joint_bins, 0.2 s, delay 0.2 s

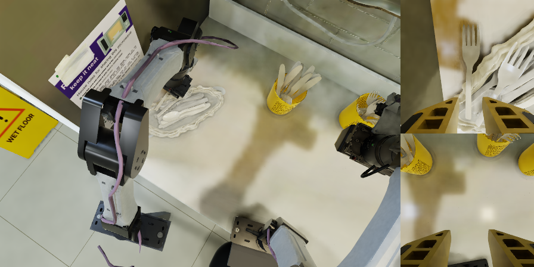R joints -22 72 78 -77 -4 -10, 219 -316 229, 31 -12 -94, -38 -93 -1, 38. L joints -4 118 93 -64 -13 9, 394 124 67, 8 21 -97, -40 -89 -23, 23. Camera 63 12 760, 28 1 -96, 9 -100 1

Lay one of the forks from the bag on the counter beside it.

128 128 128 128 128 128 106 129 130 126 133 129 130 59
